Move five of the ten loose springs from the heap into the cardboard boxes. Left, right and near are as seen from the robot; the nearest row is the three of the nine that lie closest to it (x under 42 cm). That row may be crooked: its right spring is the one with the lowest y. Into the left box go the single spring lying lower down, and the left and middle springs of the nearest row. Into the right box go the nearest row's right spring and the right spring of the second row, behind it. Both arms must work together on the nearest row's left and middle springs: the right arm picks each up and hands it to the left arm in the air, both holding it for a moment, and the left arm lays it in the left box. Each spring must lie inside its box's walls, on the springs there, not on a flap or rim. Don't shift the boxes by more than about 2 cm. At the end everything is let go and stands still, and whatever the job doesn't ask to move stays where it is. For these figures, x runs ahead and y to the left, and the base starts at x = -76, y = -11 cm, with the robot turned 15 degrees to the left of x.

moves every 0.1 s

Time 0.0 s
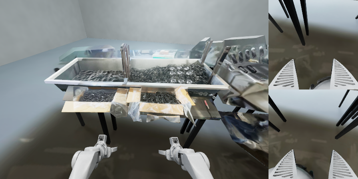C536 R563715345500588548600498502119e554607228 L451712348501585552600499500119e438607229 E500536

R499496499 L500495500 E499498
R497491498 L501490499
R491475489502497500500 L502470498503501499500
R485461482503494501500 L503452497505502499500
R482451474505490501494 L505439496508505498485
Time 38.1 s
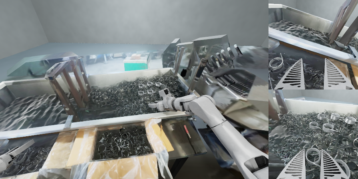C536 R533649401461564566587501550050e585604265 L360646319488553584591471531068e397554181 E500536

R495475496503500507490 L557477501511516493500
R480475479504498518490 L559477502511516493500
R467475466505496528490 L558478502511515493500
R460481455501495532490 L559477502511515492505
R459483451497494531490 L558476503511516492505
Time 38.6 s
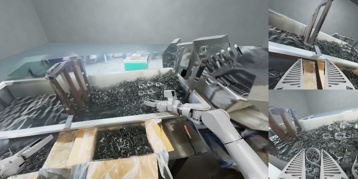C536 R520633389437540567577532555050e585608251 L391634321520534592590456496071e400555179 E500536

R460480451493494530490 L558476503511516492505e505516502
R460478451491494529490 L558475504511515492500e505520504
R461478451488493528490 L558474504511515491500
R462480450486493528490 L558474504512515491500
R464480452483494528490 L559474504512515491500
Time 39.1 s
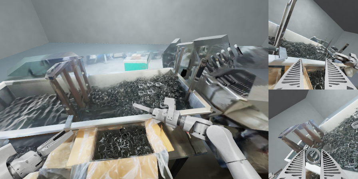C536 R500620365416512553543574552050e576611239 L423622323550510586576447463075e401564182 E500536

R465481452481494528490 L558473504512515491500
R468482455478496527490 L558472504512516490500
R470483457476497527490e458501475 L558472503513516490500e502533524
R472484459475498527490 L555472503513515490500e504533526
R476486462474499527490 L552473502512513489500
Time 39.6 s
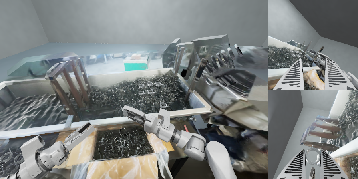C536 R486608345413490548498598518050e559612227 L453609323571483568551446433075e401577193 E500536

R483490468474501525490 L541478501510510492500
R488492472474502522490e479487456 L531482501507507494500
R493495478478503517490e493487457 L517488501504503497500
R497502483482503511490 L508494500e495497504
R499502488490502505490 L503497500e492494503
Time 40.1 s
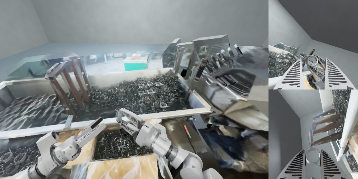C536 R481604335419483556469593483050e549607211 L465603323575472560541449424075e401583199 E500536

R499501492496501502490
R499500496
hold
hold
hold
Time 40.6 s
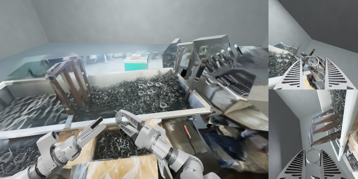C536 R481604333420484557467593481050e548606208 L465603323575472560542449425075e400582200 E500536

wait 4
L503500501
L507501503500500499500
L516501508501499497500
L523502513502499497500
L525500515e506514513
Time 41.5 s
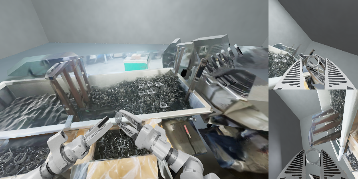C536 R481604333420483557467593481050e548605208 L472604326573469560540448425075e403586202 E500536

L525498516e503511513
L522497513
L518497511
L510498507
L505498504
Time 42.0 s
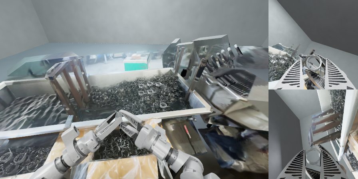C536 R481604333420483557467593481050e548605208 L481604331573469560540448424075e404590206 E500536

L502499502500500500460
L502500501500500500460
L501500500500500500460
L501500501500500500460
L501500501500500500460
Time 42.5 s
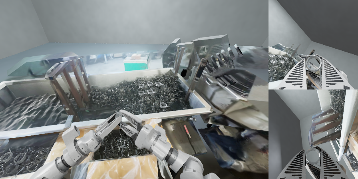C536 R481604333420483557467593481050e548605208 L481604331573469560540448424052e405590206 E500536

L501500500500500500460
hold
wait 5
R500500500500500500517
R500500500500500500517
R500500500500500500516
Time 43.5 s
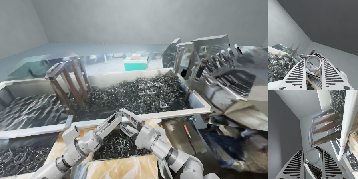C536 R481604333420483558467593481063e548605208 L481604331573469561540448424052e405590206 E500536

hold
hold
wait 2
R507502498 L495500498
R515504495 L490500496
R526509501503500496500 L476504490499498502490
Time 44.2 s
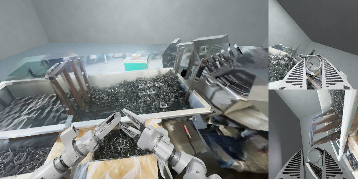C536 R485605333420483557468593482065e551606209 L478604331573469561541449425052e404589204 E500536

R531512507505499493500 L464508486498497504490
R538515521510498485500e547514528 L451518486494494508490
R543516532514497479500e557514539 L442527489491491512490
R546518539516498473500 L439532490488489514490
R544516539516498472500 L438532491488489514490
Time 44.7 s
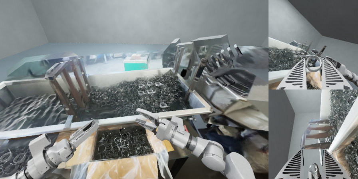C536 R504614345415500553500600500065e572610223 L450614326567490574561450438052e398574193 E500536

R541513538515498472500 L438532491488490514490
R541513539515498471500e551491537 L438532492488490514490
R540512538515498469500e552486532 L438532492487490514490
R541512539515498468500 L437533492487490514490
R538510538514498468500 L438533493487490514490e498481491
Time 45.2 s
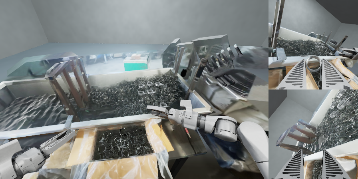C536 R524624362421531553549583524065e592606240 L417628324550522584582458461052e395559187 E500536

R537509538514499467500 L437533493487490514490e499485493
R536509538513499466500 L437531494487490514490
R536508538512498467500e529478530 L437532494487490515490
R537508539510497467500e528475535 L438533494487490516490
R541508542509498466500 L439533495486490516490
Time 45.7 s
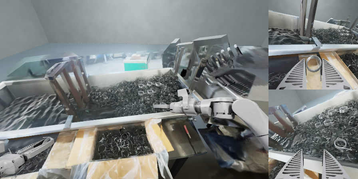C536 R540634379446561559584537539065e604598254 L385644321524551583596477486052e392552186 E500536

R541506543508497468500 L442534495486491516490
R539505543506496471500 L444536495485491517490e491500513
R535502538504498480500 L456536496487492514490e493506513
R528497532503499488500e510479524 L469532501491494511490
R518498520502499494500e510484512 L484529502495497507490
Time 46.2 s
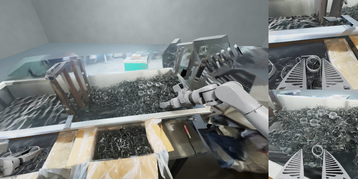C536 R555640394468573560589502545065e608589269 L362662318499571571600499503052e389553192 E500536

R513492516503500498500 L494525503498499503490
R505494509 L498515503
R502496504 L497506504
R501496503 L498501504
R501496503 L499499502
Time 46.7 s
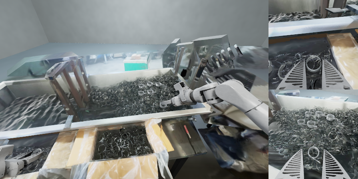C536 R557640396469573561589500545065e609587270 L362668318497572570600501503052e388556195 E500536

R501496503 L499498502
R501497503 L499499501
R501497503
R501498502 L499499501
hold
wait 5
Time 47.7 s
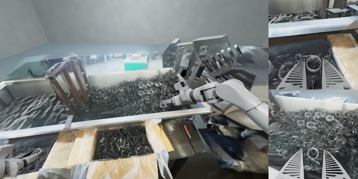C536 R557639397469572562589500545065e609587271 L361668319497571570600501503052e388556195 E500536

R499504501 L500500501500500500514
R498509503 L500500500500500500514
R495520507 L501500500500500500513
R493528512
R493525512 L501496499
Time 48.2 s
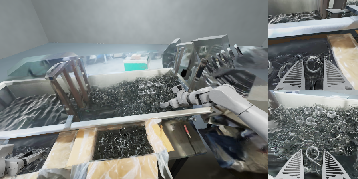C536 R556647399469573561589500545065e607589271 L361668319497571570600501503064e388556195 E500536

R494519511 L500492498
R495511507 L500476492
R496505503 L501463487
R498501502500500500460 L504458483
R498501500500500500460 L505458480
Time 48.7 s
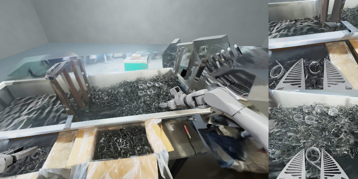C536 R554652402469572562589500545051e605590272 L360650317496570571600502503064e390547188 E500536

R499500500500500500460 L505466482
R499500499500500500460 L504475485e510488484
R499495499500500500460 L503487490e507496490
R499490499 L503494494
R498479497 L502498497
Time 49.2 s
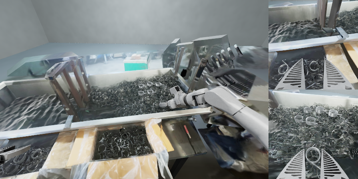C536 R554649402469572562589500545051e605590272 L361640312497571570600502503064e393542182 E500536

R496470496500500501490 L502500498
R481468482500496504490 L502501498
R467471469500493505490 L502501498
R456480457499492506490 L502501498
R450485452499491506490
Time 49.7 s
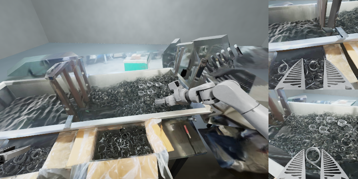C536 R539634390457568559584507553051e607589269 L361640312497571570600501503064e393542182 E500536

R447491449500490506490
R446492450500490506490
R444494451500490505490
R442494453501490505490e498507486
R439498453501490504490e495508489
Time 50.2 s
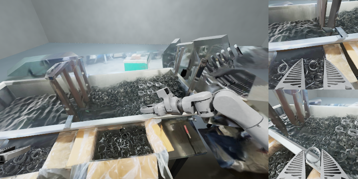C536 R512630367442563551573513567051e606594262 L362640312497571570600501503064e393542182 E500536

R440499455501490503490
R439500457502490502490
R440503459502490501490
R440507462502491500490
R440510466502491498490
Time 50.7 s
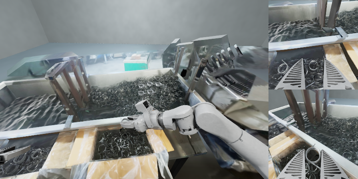C536 R482634345433562542560512579051e597600261 L362640312497571570600501503064e393542182 E500536

R442516471502491496490
R444520477502492495490
R452529485502494493490
R457535490502495492490e465504520
R469542497501497492490e473501518
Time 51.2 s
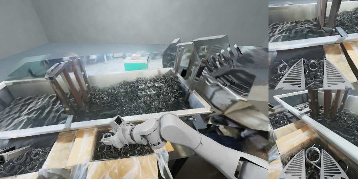C536 R458651333437569535551504586051e581606266 L362640312497571570600501503064e393542182 E500536

R478543506501499493490
R488539506501500496490
R493532502
R498519502
R500510502
